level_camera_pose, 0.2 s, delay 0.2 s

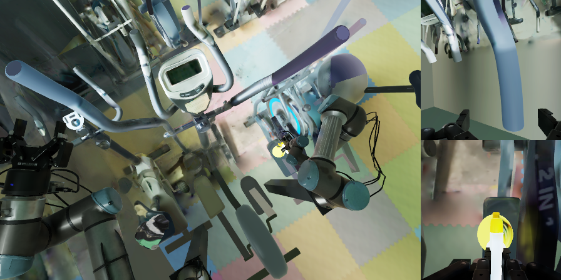R 583 1606 237, 0 100 0, 86 1 51, 16. L -391 467 134, 6 0 100, -100 0 6, 88. Camera 2074, 0 98 19, 100 0 0
R646901309500600500586501551016 L402617284506500600400500506088

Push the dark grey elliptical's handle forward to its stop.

R646904310500600500586500551000 L400617290506500600400500506088
